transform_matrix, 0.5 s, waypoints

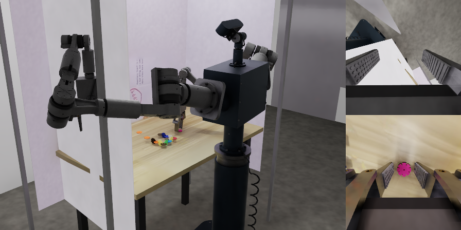R 439 -279 21, 8 1 -100, 19 -98 0, 43. L 278 505 311, 1 0 -100, 66 75 0, 81. Camera -717 1386 840, 55 -76 -34, -81 -58 0
right matrix: 0.978 0.190 0.079 0.439 0.190 -0.982 0.014 -0.279 0.081 0.001 -0.997 0.021; gripper: 0.043
left matrix: -0.749 0.662 0.008 0.278 0.662 0.749 -0.004 0.505 -0.008 0.002 -1.000 0.311; gripper: 0.081

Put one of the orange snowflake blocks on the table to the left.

right matrix: 0.950 0.301 0.083 0.467 0.301 -0.954 0.022 -0.221 0.086 0.004 -0.996 0.065; gripper: 0.044
left matrix: -0.749 0.662 0.008 0.277 0.662 0.749 -0.003 0.505 -0.008 0.003 -1.000 0.311
